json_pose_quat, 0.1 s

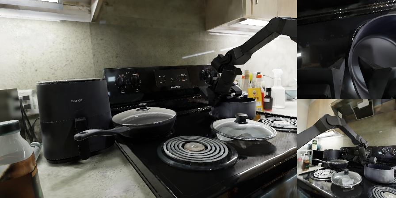R 527 -232 66, 50 -20 -84, -35 -94 1, 27. Camera 81 463 219, 82 -56 -13, -57 -82 -7
{"arm": {"position": [0.527, -0.232, 0.066], "rotation": [0.055, 0.945, -0.170, 0.276], "gripper": 0.027}}

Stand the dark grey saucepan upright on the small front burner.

{"arm": {"position": [0.528, -0.231, 0.061], "rotation": [0.054, 0.946, -0.171, 0.271], "gripper": 0.028}}
